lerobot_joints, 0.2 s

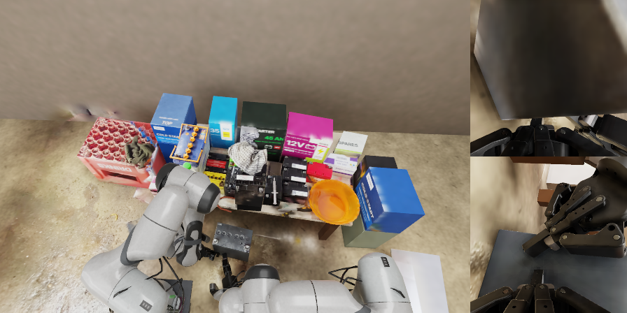R joints 92 91 -2 -88 -103 102 84, 240 120 80, 94 27 -18, 15 14 98, 0. L joints -26 72 7 -130 -131 119 143, 248 161 68, 9 -67 -73, -51 -67 55, 0. Camera -87 36 1490, 55 4 -83, 6 -100 -1
{"right_j1.pos": 92.3, "right_j2.pos": 91.5, "right_j3.pos": -1.6, "right_j4.pos": -88.2, "right_j5.pos": -103.4, "right_j6.pos": 102.4, "right_j7.pos": 83.7, "right_grip.pos": 0, "left_j1.pos": -25.8, "left_j2.pos": 72.0, "left_j3.pos": 7.2, "left_j4.pos": -130.1, "left_j5.pos": -130.9, "left_j6.pos": 119.0, "left_j7.pos": 143.0, "left_grip.pos": 0}

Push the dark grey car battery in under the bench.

{"right_j1.pos": 90.8, "right_j2.pos": 91.5, "right_j3.pos": -3.2, "right_j4.pos": -88.7, "right_j5.pos": -103.3, "right_j6.pos": 101.4, "right_j7.pos": 83.9, "right_grip.pos": 0, "left_j1.pos": -25.7, "left_j2.pos": 69.9, "left_j3.pos": 7.5, "left_j4.pos": -129.3, "left_j5.pos": -132.3, "left_j6.pos": 119.5, "left_j7.pos": 142.8, "left_grip.pos": 0}
